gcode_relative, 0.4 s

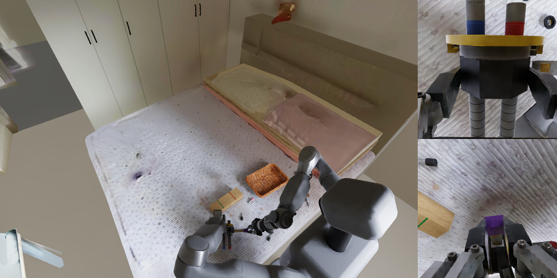R 309 44 190, 37 27 -89, -78 62 -14, 20. L 386 146 168, 10 -36 -93, -61 -76 23, 64. Camera 41 520 1495, 56 -40 -73, -58 -81 0

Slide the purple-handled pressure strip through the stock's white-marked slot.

T1 G91 G1 X4.6 Y0.6 Z-5.2 A0.4 B-0.6 C1.0 S0.0
T2 G91 G1 X0.0 Y0.0 Z0.0 A0.0 B0.0 C0.0 S44.5
